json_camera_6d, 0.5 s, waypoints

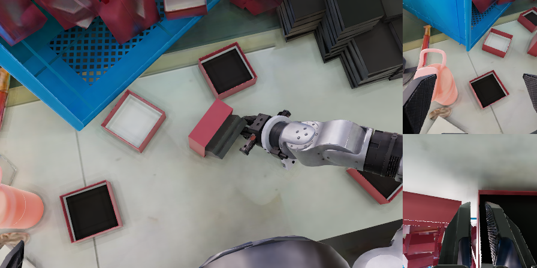R 77 -19 713, -52 -19 83, -59 79 -19, 12. L -252 125 432, 11 -63 77, 99 12 -5, 82. Camera 714, 0 -26 -96
{"right": {"position": [0.077, -0.019, 0.713], "rotation": [0.621, 0.584, 0.523, -0.585, 0.789, -0.187], "gripper": 0.012}, "left": {"position": [-0.252, 0.125, 0.432], "rotation": [0.063, -0.769, -0.636, 0.992, 0.119, -0.046], "gripper": 0.082}}

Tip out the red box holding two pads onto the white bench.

{"right": {"position": [0.095, -0.041, 0.715], "rotation": [0.617, 0.581, 0.531, -0.579, 0.792, -0.194], "gripper": 0.012}, "left": {"position": [-0.253, 0.125, 0.432], "rotation": [0.064, -0.769, -0.636, 0.992, 0.119, -0.044], "gripper": 0.082}}
